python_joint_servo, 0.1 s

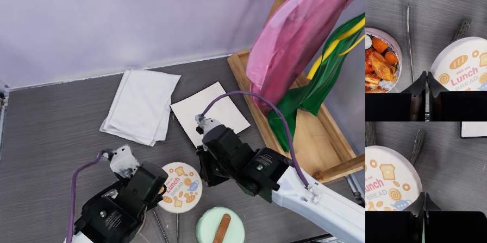R joints 33 87 64 -36 -5 25, 279 -88 123, 39 35 -85, 22 -93 -28, 0. L joints -47 89 70 -45 -19 -58, 264 65 132, 51 -8 -86, 21 -96 21, 0. Camera 147 2 769, 42 -10 -90, -22 -98 0
right.servo_j([0.580, 1.517, 1.122, -0.630, -0.081, 0.439])
right.gripper.move(0.000)
left.servo_j([-0.817, 1.558, 1.221, -0.787, -0.327, -1.007])
left.gripper.move(0.000)

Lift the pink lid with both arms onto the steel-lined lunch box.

right.servo_j([0.724, 1.608, 1.217, -0.571, 0.001, 0.600])
left.servo_j([-0.733, 1.407, 1.069, -0.652, -0.218, -0.919])
